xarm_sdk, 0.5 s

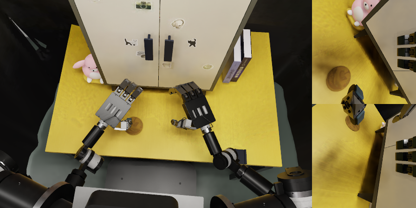R 409 -103 207, 8 35 -93, -99 16 -3, 112, tips -110 -43 143, -157 -168 130, -132 -190 130, -104 -207 122. L 409 119 187, 25 1 -97, 96 10 25, 114, tips -112 41 144, -161 175 130, -134 194 127, -106 211 121. Camera -3 -41 1382, 35 3 -94, 8 -100 0
right.set_servo_cartesian([409.0, -103.5, 207.0, -178.3, 21.0, -98.6])
right.set_gripper_position(832)
right.move_thumb(-110.3, -43.0, 143.3)
right.move_index(-156.6, -167.8, 130.5)
right.move_middle(-131.7, -189.9, 130.4)
right.move_ring(-103.9, -206.7, 122.5)
left.set_servo_cartesian([409.4, 119.4, 187.2, 165.4, 0.6, 95.6])
left.set_gripper_position(850)
left.move_thumb(-112.1, 41.3, 144.0)
left.move_index(-161.0, 174.5, 129.7)
left.move_middle(-134.4, 194.3, 127.0)
left.move_ring(-106.0, 210.8, 120.6)

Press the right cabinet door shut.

right.set_servo_cartesian([385.2, -103.9, 225.0, -178.0, 21.4, -98.4])
right.set_gripper_position(825)
right.move_thumb(-110.1, -43.1, 143.3)
right.move_index(-156.3, -167.4, 130.7)
right.move_middle(-131.5, -189.8, 131.0)
right.move_ring(-103.4, -206.0, 122.7)
left.set_servo_cartesian([384.7, 119.9, 204.3, 165.1, 0.6, 95.7])
left.move_thumb(-111.6, 41.5, 144.0)
left.move_index(-160.5, 174.0, 130.0)
left.move_middle(-133.8, 193.6, 127.3)
left.move_ring(-105.9, 210.7, 120.4)
